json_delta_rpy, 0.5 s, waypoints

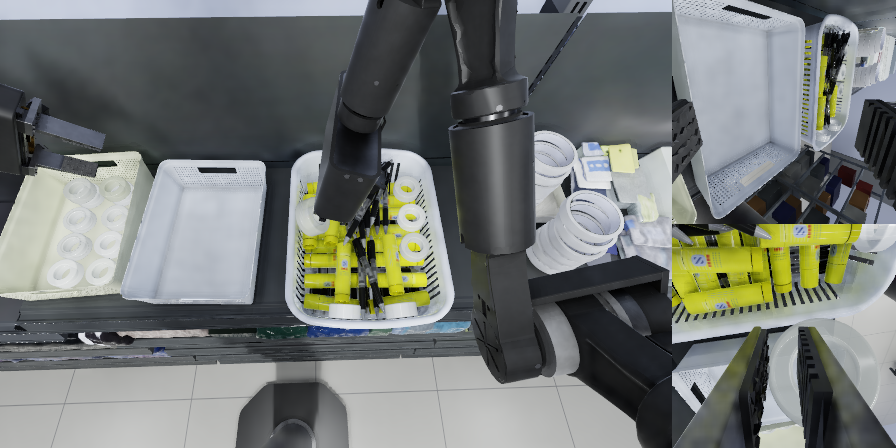R 466 -174 198, -10 24 -96, -99 11 13, 13. L 545 152 202, 8 -78 -62, -1 -62 78, 72. Camera 256 -177 554, 45 -3 -89, -3 -100 2

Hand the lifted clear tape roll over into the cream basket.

{"right": {"position": {"x": 42.6, "y": 116.3, "z": 0.9}, "rotation": {"roll": 34.1, "pitch": 0.7, "yaw": 0.4}, "grip": 0.00}, "left": {"position": {"x": -32.4, "y": -82.1, "z": -3.8}, "rotation": {"roll": -34.4, "pitch": 1.5, "yaw": -5.0}, "grip": 0.89}}
